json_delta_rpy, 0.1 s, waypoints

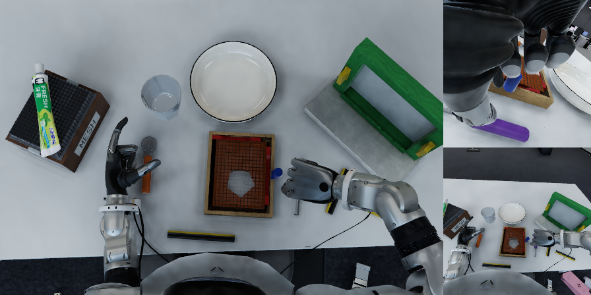R 228 -153 53, 18 -1 -98, -7 -100 0, 32, tips 5 -71 137, 4 -116 136, 13 -74 87, 27 -78 83, 40 -81 75. L 286 148 91, 59 -76 26, 80 60 -5, 85, tips -15 44 135, -16 150 126, 5 79 82, 19 82 79, 34 82 75. Camera 61 -6 947, 25 1 -97, 4 -100 0

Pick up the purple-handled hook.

{"right": {"position": {"x": 3.4, "y": -5.6, "z": -1.2}, "rotation": {"roll": -0.7, "pitch": -0.1, "yaw": -1.0}, "grip": 0.43, "thumb": {"thumb_x": 0.1, "thumb_y": -0.3, "thumb_z": -0.1}, "index": {"index_x": 0.1, "index_y": 0.4, "index_z": -0.1}}, "left": {"position": {"x": 0.0, "y": 0.0, "z": 0.1}}}
